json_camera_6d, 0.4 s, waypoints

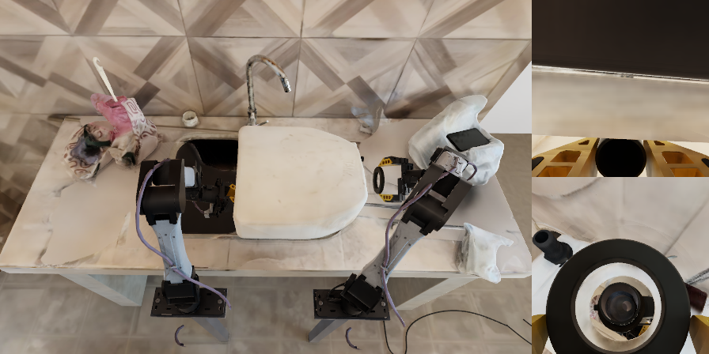R 388 10 1055, -68 4 73, -1 100 -7, 90. L -83 73 1061, 93 16 33, -8 -79 61, 27. Camera 979, 0 -54 -84
{"right": {"position": [0.388, 0.010, 1.055], "rotation": [0.735, 0.051, 0.676, -0.009, 0.998, -0.066], "gripper": 0.090}, "left": {"position": [-0.083, 0.073, 1.061], "rotation": [-0.357, 0.592, 0.723, -0.076, -0.790, 0.609], "gripper": 0.027}}

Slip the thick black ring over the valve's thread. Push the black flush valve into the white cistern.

{"right": {"position": [0.389, 0.010, 1.054], "rotation": [0.733, 0.036, 0.680, 0.002, 0.998, -0.055], "gripper": 0.070}, "left": {"position": [-0.072, 0.072, 1.054], "rotation": [-0.366, 0.596, 0.715, -0.070, -0.783, 0.618], "gripper": 0.013}}
